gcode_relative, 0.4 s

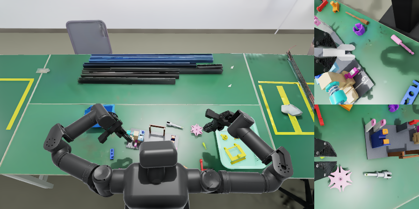R 388 -321 233, 12 41 -91, 96 -27 1, 10. L 315 180 197, -10 -41 -91, 77 54 -33, 17. Camera -161 -12 1384, 54 1 -84, 1 -100 -1

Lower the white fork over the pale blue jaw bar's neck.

T1 G91 G1 X0.0 Y0.0 Z0.0 A0.0 B0.0 C0.0 S10.4
T2 G91 G1 X29.9 Y20.3 Z0.0 A-11.0 B-9.6 C-9.9 S0.0
